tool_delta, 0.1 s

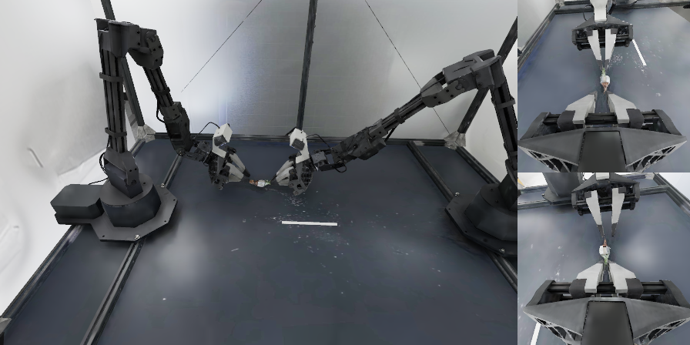R 53 526 631, -86 50 7, 10 4 99, 5. L -39 521 645, 86 51 -6, -8 3 -100, 20. Camera 552, 0 61 79, 100 0 0

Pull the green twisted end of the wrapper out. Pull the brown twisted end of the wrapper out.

R503500501500501501495 L501505503498500500501
